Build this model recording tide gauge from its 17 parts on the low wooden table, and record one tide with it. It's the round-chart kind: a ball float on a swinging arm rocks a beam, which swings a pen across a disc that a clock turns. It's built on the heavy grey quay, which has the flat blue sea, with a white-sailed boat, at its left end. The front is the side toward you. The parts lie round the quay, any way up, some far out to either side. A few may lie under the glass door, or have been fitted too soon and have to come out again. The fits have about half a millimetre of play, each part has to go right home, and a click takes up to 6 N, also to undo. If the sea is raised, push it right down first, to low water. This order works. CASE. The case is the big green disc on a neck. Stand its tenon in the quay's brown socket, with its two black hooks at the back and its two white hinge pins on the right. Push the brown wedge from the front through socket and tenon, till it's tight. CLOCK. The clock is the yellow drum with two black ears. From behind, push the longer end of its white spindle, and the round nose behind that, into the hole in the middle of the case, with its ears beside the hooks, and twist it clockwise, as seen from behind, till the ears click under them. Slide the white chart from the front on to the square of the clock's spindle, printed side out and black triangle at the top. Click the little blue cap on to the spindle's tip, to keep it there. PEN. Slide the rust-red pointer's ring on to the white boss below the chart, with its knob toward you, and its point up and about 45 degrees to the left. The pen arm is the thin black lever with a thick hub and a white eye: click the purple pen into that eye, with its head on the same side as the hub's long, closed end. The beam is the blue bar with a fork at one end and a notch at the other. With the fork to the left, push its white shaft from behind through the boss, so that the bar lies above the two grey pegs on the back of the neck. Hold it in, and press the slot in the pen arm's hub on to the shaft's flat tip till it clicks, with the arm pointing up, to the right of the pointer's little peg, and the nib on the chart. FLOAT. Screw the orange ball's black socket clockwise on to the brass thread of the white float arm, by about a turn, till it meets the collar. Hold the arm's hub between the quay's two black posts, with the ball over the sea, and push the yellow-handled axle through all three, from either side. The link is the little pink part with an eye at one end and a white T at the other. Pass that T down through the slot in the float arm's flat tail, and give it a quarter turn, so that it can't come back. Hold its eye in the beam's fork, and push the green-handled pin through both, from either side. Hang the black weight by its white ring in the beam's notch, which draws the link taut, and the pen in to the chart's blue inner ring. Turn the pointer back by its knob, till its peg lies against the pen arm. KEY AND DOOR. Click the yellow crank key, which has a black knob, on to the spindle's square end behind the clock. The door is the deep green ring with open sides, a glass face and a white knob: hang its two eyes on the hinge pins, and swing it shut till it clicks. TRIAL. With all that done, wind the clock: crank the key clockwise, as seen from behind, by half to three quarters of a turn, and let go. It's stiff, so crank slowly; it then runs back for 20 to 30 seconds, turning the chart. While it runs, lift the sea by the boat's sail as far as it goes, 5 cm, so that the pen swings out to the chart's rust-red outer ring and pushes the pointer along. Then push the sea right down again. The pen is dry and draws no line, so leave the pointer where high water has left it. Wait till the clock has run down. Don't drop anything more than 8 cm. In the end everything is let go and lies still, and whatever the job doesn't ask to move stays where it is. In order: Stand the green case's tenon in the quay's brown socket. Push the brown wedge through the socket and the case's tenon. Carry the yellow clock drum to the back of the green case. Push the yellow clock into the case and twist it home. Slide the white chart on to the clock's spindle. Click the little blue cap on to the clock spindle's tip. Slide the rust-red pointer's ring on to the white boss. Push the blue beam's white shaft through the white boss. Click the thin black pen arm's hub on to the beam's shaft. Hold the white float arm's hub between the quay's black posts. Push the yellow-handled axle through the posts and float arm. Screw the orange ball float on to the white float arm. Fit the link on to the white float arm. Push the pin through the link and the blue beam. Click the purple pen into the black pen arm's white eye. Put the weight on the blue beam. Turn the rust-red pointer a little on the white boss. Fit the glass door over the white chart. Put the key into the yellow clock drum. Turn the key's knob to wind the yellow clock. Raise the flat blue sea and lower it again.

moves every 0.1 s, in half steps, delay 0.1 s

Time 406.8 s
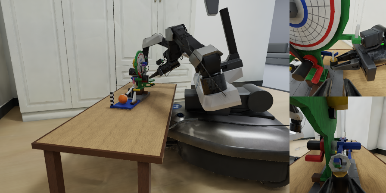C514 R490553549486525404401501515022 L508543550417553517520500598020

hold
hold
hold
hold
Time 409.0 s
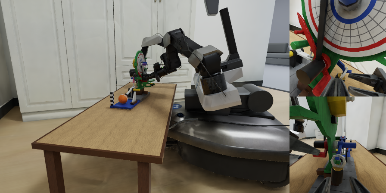C514 R492552556487525404401501514031 L499544546409539514494454589000

L503504499
L503504499
hold
hold
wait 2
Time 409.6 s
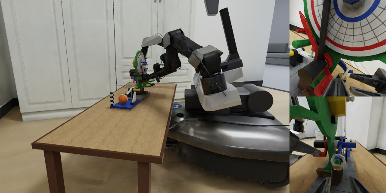C514 R492552556487525404401501514031 L499545546409539514494454589000

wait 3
L500502496
L499506491
L497510486
L495510485498502499500
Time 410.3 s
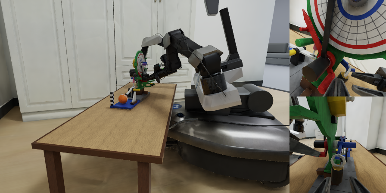C514 R492552556487525404401501514031 L500546545409539515494454588000

L494506487
L494504489
L492504488
L492504488
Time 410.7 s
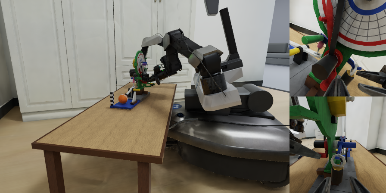C514 R492552556487525404401501514031 L500548543410540515495454589000

L492506488
L492506488
L493504491
L493502491
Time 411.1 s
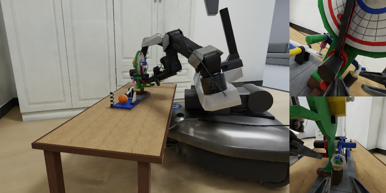C514 R492552556487525404401501514031 L499549541410540516495453588000

L494500493
L493500495
L493500495
L493500495
L495500496
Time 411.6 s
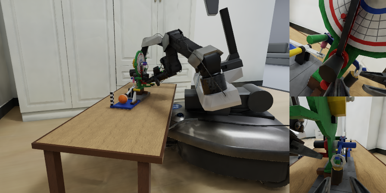C514 R492552556487525404401501514031 L499549541410540516495453588000

L495500496
L495500496
L495500496
L497500497
L497500497
L497500497
L497500497
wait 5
R503496529513500501500 L505494509
R509494559527500498500 L512488520
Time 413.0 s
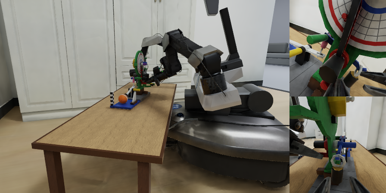C514 R492552556488527404401501513031 L499549541410540516495454589000

R502490561522502498500 L513488522503502499500
R496482565523502501500 L514490519504504500500
R501488574530502499500 L518494520505508498500
R500488560524502499500 L519496518505508498500
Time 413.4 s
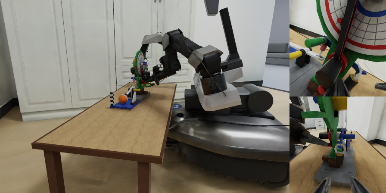C514 R494552567489543410401501512031 L498548541409540512493456589000

R500484565523502501500 L519496518505508498500
R503488572529500498500 L519496518505508498500
R500488558522502498500 L519496518505508498500
R499486562523502501495 L516496515503506499500
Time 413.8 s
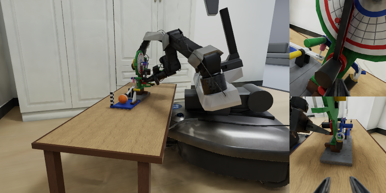C514 R496551579491558419401501512031 L498548541409540513493455589000

R506488571530500499495 L513496512
R502488559523502501500 L508498507
R501484563523502501500 L503500503
R506488571529500498500
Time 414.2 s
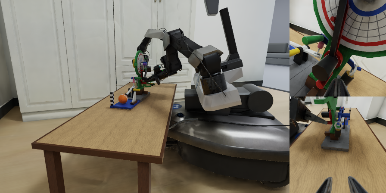C514 R497550590492571430401501512026 L500548543410540515495455589000

R502488559524502499500
R503486562524502499500
R507488569529500498500
R503488557523500501500
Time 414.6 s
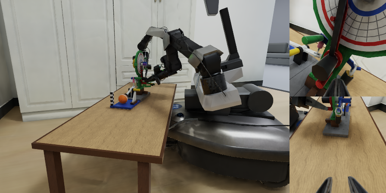C514 R499549602495582443401502512026 L500548543410540516495454589000

R503488557523502501500
R506490561524500499500
R505488558524500499500
R500490537515502500500
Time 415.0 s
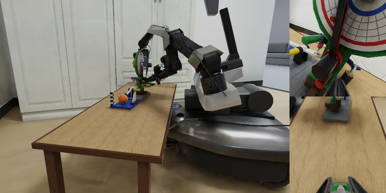C514 R500548613496590457401501512026 L500548543410540516495454589000

R500492528511502500500
R502494529513500501500
R503494529513500501500
R501492524511500500500
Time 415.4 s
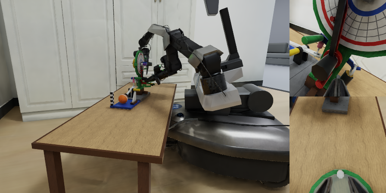C514 R501548618497594465401501512026 L500548543410540516495454589000

R500492522508500501500
R498494521508500501500
R501496520508500501500
R499494519508500501500
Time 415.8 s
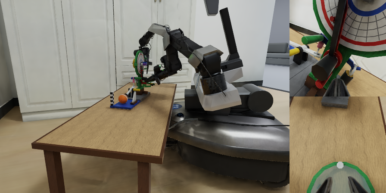C514 R501547622497595470401501512026 L500548543410540516495454589000

R500494517506500500500
R498496510
R498498506
hold
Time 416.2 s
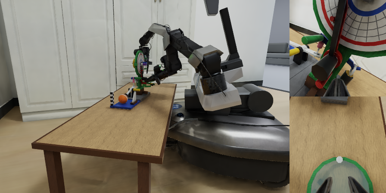C514 R501547624497596473401500512026 L500548543410540516495454589000

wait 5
R498518484
R497534471
R498540461496500499500
R498530467
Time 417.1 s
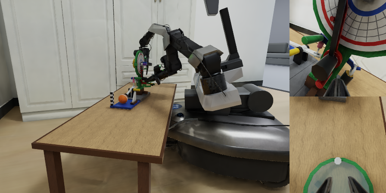C514 R501550623496596474401499513026 L500548543410540516495454589000

R500526474
R499526480
R501524481
R500520483
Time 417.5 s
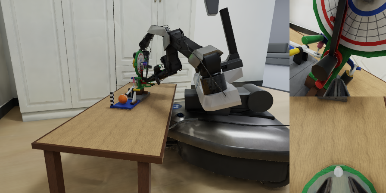C514 R500554619496596473401499513026 L500548543410540516495454589000

R501518486
R500518489
R502518490
R502520490
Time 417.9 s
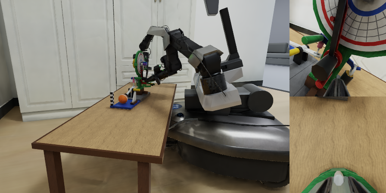C514 R500557617496596473401499513026 L500548543410540516495454589000

R501514492
R502510494499502497474
R501506496498502499474
R501504496500500500487
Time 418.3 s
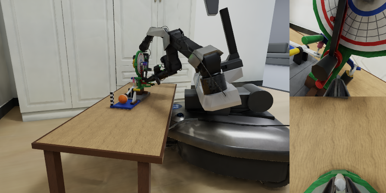C514 R500559617496596473401500513014 L500548543410540516495454589000

R501504496500500500487
R500504496500500500487
R500502496
R500502496
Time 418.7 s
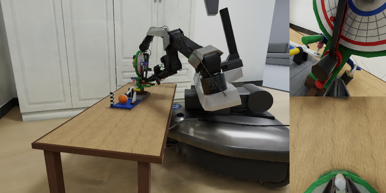C514 R500559617496596473401500513014 L500548543410540516495454589000

R501502496
R501502498
hold
hold
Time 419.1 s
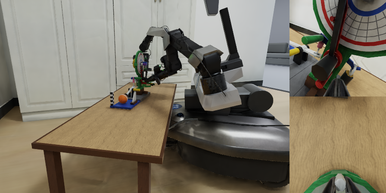C514 R500559617496596473401500513014 L500548543410540516495454589000

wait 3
R500474500 L505488504507504494500
R499444502 L510476506515508489500
R497426503497506501490 L510462506518510488500
R486418507500512506490 L510456506518508488500
R493438501497522501490 L509458506518508488500
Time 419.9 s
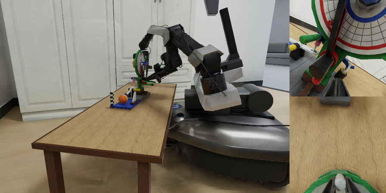C514 R501553614499595470401503515014 L502545544414545524496447584000

R502456494493528495490 L510460506519508486500
R513474488491532490490 L509462504519508486500
R520482487490534487490 L509460506518508488500
R526484484489534485490 L509462506518508488500
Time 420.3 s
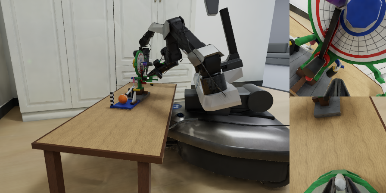C514 R502548612498593464406511533014 L504538546421549535495437577000

R526484484490534483490 L509464504518508488500
R526484484490534481490 L509466504518508488500
R525484486490534481490 L509466504519508486500
R525484486490534481490 L511464504523508486500
